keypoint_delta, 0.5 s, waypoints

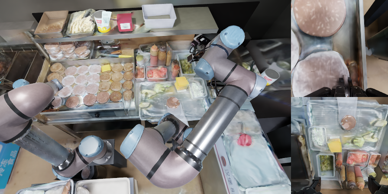R 283 605 569, -4 88 48, -100 1 -9, 88. L -746 1002 483, 1 100 0, -2 0 -100, 9. Camera 1025, -1 87 49, 100 2 0

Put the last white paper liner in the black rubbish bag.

L500480495500501509500501491
